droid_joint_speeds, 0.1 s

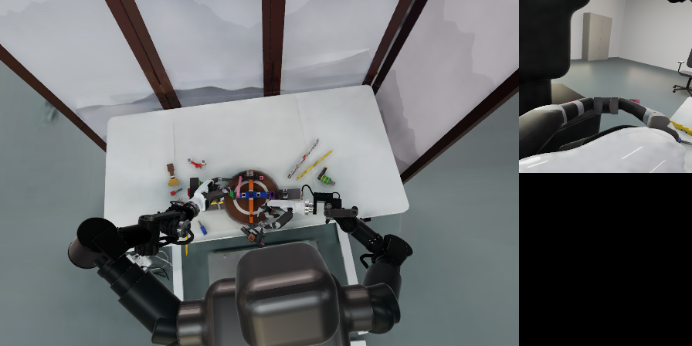R joints 32 -17 37 69 -68 38 26, 271 7 160, -71 70 5, 70 70 11, 22, tips -30 132 183, -35 170 191, -34 130 137, -57 133 135, -75 133 133. L joints -100 45 41 -114 -43 18 -21, 403 98 226, 30 -95 6, 82 22 -52, 26, tips 47 129 182, 54 170 190, 48 129 136, 70 130 131, 89 132 128. Camera 40 19 1244, 36 -2 -93, -8 -100 -2

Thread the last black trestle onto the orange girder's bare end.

[0.32, 0.10, -0.16, -0.11, -0.55, -0.11, 0.23, 1.00, 0.000, 0.000, 0.000, 0.000, 0.000, 0.000, 0.000, 0.000, 0.000, 0.000, 0.000, 0.000, 0.000, 0.000, 0.000, 0.00, 0.00, 0.00, 0.00, 0.00, 0.00, 0.00, 0.71, 0.000, 0.000, 0.000, 0.000, 0.000, 0.000, 0.000, 0.000, 0.000, 0.000, 0.000, 0.000, 0.000, 0.000, 0.000]
